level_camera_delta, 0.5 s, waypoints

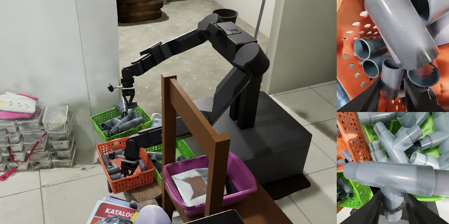R -213 1092 1681, 3 95 -31, -15 31 94, 36. L -186 1225 1257, -16 91 -38, 15 40 90, 36. Camera 1279, 0 56 83, 100 0 0

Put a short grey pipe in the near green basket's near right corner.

R500500500500500500464 L500500500500500500464
